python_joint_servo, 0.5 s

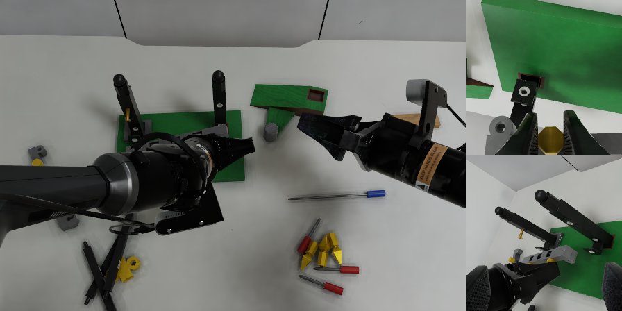R joints 1 87 -27 -68 -55 83, 315 -128 211, 56 77 -29, 37 -55 -75, 69. L joints -51 110 -60 59 29 66, 336 34 95, 59 -6 -81, -15 97 -18, 15. Camera 11 -14 700, 47 0 -89, 1 -100 0
right.servo_j([0.012, 1.516, -0.478, -1.183, -0.954, 1.443])
right.gripper.move(0.069)
left.servo_j([-0.886, 1.917, -1.041, 1.033, 0.510, 1.157])
left.gripper.move(0.015)

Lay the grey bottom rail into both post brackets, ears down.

right.gripper.move(0.070)
left.servo_j([-0.856, 2.025, -1.154, 1.112, 0.598, 1.305])
left.gripper.move(0.000)
